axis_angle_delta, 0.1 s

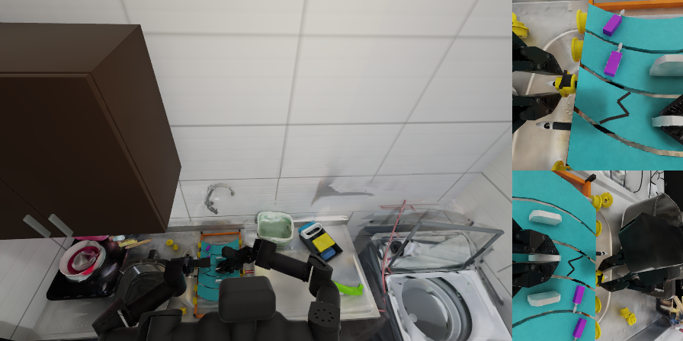R 377 148 83, -6 70 -71, 100 8 0, 8. L 413 307 42, 34 3 -94, -94 -8 -34, 27. Camera -107 -14 1352, 70 -3 -72, -1 -100 3

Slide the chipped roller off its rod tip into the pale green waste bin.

right position: 0.0 0.0 0.0; rotation: -0.56 0.01 -0.83 0.1; gripper: 0.0
left position: 0.1 -0.3 0.0; rotation: -0.23 0.72 -0.65 0.2; gripper: 0.0
